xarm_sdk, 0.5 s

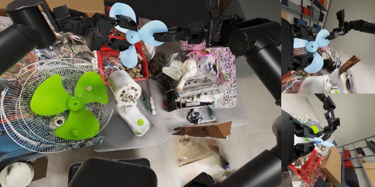R 580 -167 488, 24 88 -40, 83 -40 -38, 19. L 593 -79 447, 15 -90 -41, -46 30 -84, 52. Camera 161 11 945, 35 -19 -92, -7 -98 18
right.set_servo_cartesian([580.0, -167.2, 488.0, -136.4, -56.4, 25.8])
right.set_gripper_position(195)
left.set_servo_cartesian([593.0, -79.5, 446.8, -115.9, -21.5, -160.6])
left.set_gripper_position(540)

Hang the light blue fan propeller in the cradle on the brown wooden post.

right.set_servo_cartesian([580.0, -166.1, 488.2, -136.4, -56.4, 25.9])
right.set_gripper_position(0)
left.set_servo_cartesian([593.2, -79.4, 446.7, -115.8, -21.6, -160.6])
left.set_gripper_position(113)
